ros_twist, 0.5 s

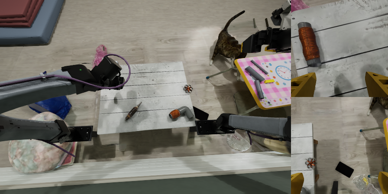R 275 -444 309, 48 -1 -88, -1 -100 1, 93. L 260 156 112, 52 -11 -85, -20 -98 0, 61. Camera -24 14 615, 34 -4 -94, -5 -100 2

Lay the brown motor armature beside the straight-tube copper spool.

right_twist: {linear: {x: 0.000, y: 0.000, z: 0.000}, angular: {x: 0.00, y: 0.00, z: 0.00}}
right_gripper: {position: 0.093}
left_twist: {linear: {x: -0.176, y: -0.139, z: -0.008}, angular: {x: 0.31, y: 0.57, z: -0.76}}
left_gripper: {position: 0.062}
